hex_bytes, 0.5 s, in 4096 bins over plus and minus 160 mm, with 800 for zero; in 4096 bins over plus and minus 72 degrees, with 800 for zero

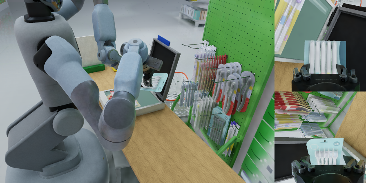R 98 511 917, 34 73 60, -41 68 -60, 89. L 51 601 1039, 68 68 28, 40 -66 63, 70. Camera 1229, 0 54 84, 100 0 0

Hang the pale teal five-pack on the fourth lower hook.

80B80A8488047FF7FA2127E381B8357E77ED82AB90
